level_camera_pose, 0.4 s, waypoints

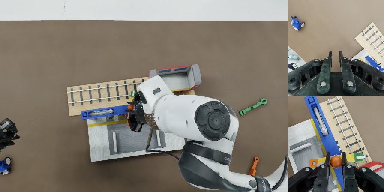R -37 641 60, -48 87 14, 27 -1 96, 22. L -387 614 -38, 0 100 0, 60 0 80, 19. Camera 873, 1 99 15, 100 -1 0
R491660265452587514527499596022 L403654240500600500560500580019

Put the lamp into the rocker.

R491663265452587514527499596000 L403654240500600500561500579020
